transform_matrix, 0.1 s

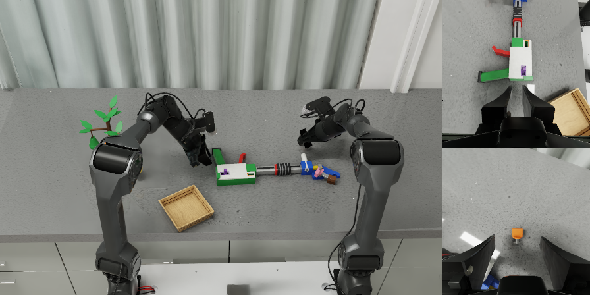R 418 -241 55, 51 27 -82, 45 -89 -1, 76. L 311 81 83, 3 -49 -87, -100 -6 0, 17. Camera -653 64 1065, 71 -2 -70, -2 -100 0
right matrix: 0.737 0.449 0.506 0.418 0.362 -0.894 0.266 -0.241 0.571 -0.013 -0.821 0.055; gripper: 0.076
left matrix: 0.049 -0.998 0.025 0.311 -0.868 -0.055 -0.494 0.081 0.495 0.002 -0.869 0.083; gripper: 0.017

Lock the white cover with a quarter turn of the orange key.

right matrix: 0.735 0.451 0.506 0.418 0.362 -0.893 0.268 -0.241 0.573 -0.014 -0.820 0.055; gripper: 0.045
left matrix: 0.048 -0.998 0.027 0.311 -0.867 -0.055 -0.495 0.081 0.496 0.001 -0.868 0.082; gripper: 0.016
